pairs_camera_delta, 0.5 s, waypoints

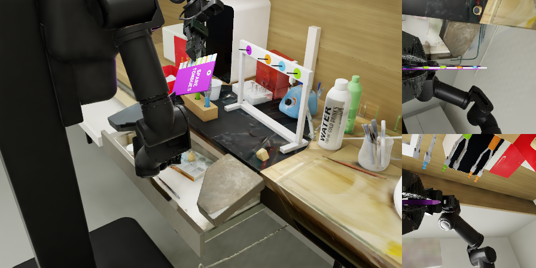R -91 -143 1365, 7 -91 40, -72 -32 -61, 7. L -18 -259 1341, 1 88 -48, -72 -33 -61, 14. Camera 737, -1 -85 -52

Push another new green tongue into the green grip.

R: position x=+0 y=+0 z=+0 rotation rx=-0.2 ry=-0.4 rz=+0.7 grip=-7 | L: position x=+1 y=+4 z=-5 rotation rx=-0.1 ry=+0.2 rz=-0.6 grip=-7
